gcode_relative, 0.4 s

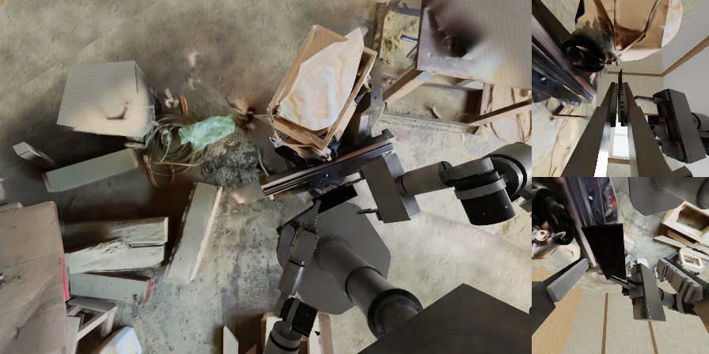R 372 -75 1274, 5 46 -88, -98 21 6, 73. L 405 16 1230, 59 -81 -6, 8 -2 100, 3. Camera 524 109 2029, 3 -2 -100, -54 -84 0

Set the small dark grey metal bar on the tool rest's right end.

T1 G91 G1 X0.0 Y0.0 Z0.0 A0.0 B0.0 C0.0 S71.2
T2 G91 G1 X-10.9 Y-19.7 Z28.1 A-0.6 B-0.7 C-3.2 S0.0
